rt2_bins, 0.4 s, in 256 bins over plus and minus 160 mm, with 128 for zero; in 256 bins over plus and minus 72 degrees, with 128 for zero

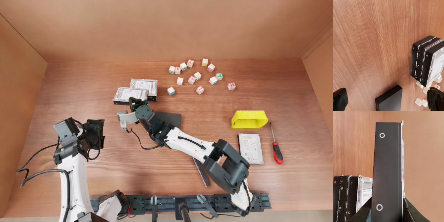R 415 205 177, 77 56 -31, 40 -3 92, 26. L 299 329 146, 60 -16 -78, 78 -12 62, 71. Camera 74 56 881, 38 0 -92, -1 -100 0

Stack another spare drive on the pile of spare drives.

0 165 115 128 126 127 128 255 114 105 118 122 113 125 58
